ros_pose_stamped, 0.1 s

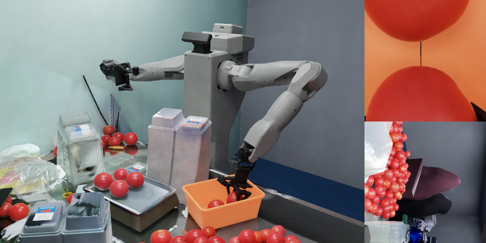R 491 -134 503, 17 97 -15, 12 13 98, 89. L 453 455 51, 24 -9 -97, -46 -89 -3, 64. Base. Head 0 54. Camera 1650 1139 913, -73 -60 -34, -63 77 0
right_pose: {position: {x: 0.4909, y: -0.1342, z: 0.5026}, orientation: {x: 0.100, y: 0.750, z: 0.653, w: 0.025}}
right_gripper: {position: 0.0892}
left_pose: {position: {x: 0.4532, y: 0.4546, z: 0.0512}, orientation: {x: 0.964, y: -0.235, z: 0.127, w: 0.015}}
left_gripper: {position: 0.0640}
base: {forward: 0.0000, left: 0.0000, turn_left: 0.000}
head: {pan: 0.000, tilt: 0.946}

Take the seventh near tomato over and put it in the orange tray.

right_pose: {position: {x: 0.4909, y: -0.1342, z: 0.5026}, orientation: {x: 0.100, y: 0.750, z: 0.653, w: 0.026}}
right_gripper: {position: 0.0898}
left_pose: {position: {x: 0.4548, y: 0.4537, z: 0.0477}, orientation: {x: 0.963, y: -0.235, z: 0.129, w: 0.016}}
left_gripper: {position: 0.0538}
